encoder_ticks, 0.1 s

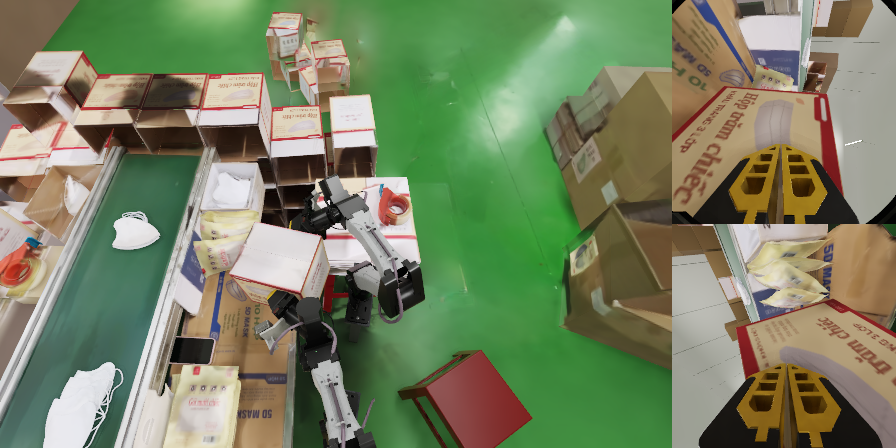R joints -52 51 47 -54 -54 50, 228 -268 231, 83 26 -49, -53 6 -85, 0. L joints -63 65 32 12 -30 -105, 237 -73 212, 82 -49 -29, 29 -8 95, 0. Camera 10 219 1135, 9 -51 -86, -98 -18 0
1461,2633,2588,1431,1434,2619,0,1336,2782,2418,2183,1706,854,0

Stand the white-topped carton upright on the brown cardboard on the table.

1594,2615,2542,1530,1442,2777,0,1374,2753,2404,2185,1778,866,0
